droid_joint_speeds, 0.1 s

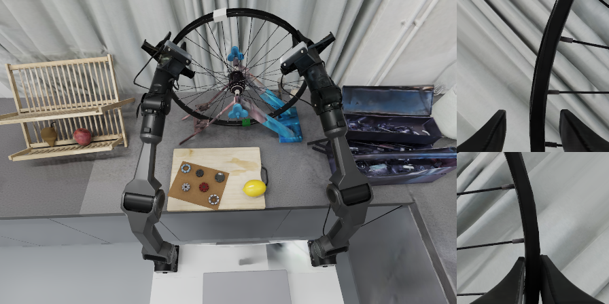R joints 12 101 -121 -3 14 -43, 517 -171 472, 96 20 17, 2 -70 71, 11. L joints -11 101 -121 -2 15 44, 521 189 468, 97 -19 17, -3 -74 -68, 42. Camera -125 47 904, 51 0 -86, -3 -100 -2

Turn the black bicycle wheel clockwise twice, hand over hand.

[-0.09, -0.18, 0.58, -0.18, -0.43, 0.38, 1.00, 0.04, -0.50, 0.88, -0.33, -0.41, 0.20, 0.58]
